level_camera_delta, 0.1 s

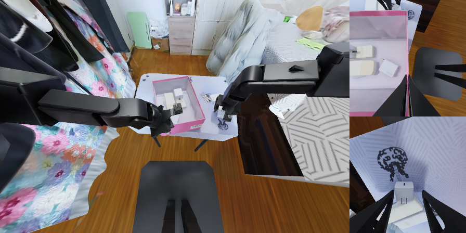R 250 447 278, -2 100 0, -94 -2 35, 60. L -13 377 166, 55 82 12, 19 1 -98, 2. Base. Camera 472, 0 87 49, 100 0 0

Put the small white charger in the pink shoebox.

R500501500500500500501 L501499502501500499498 B500500500
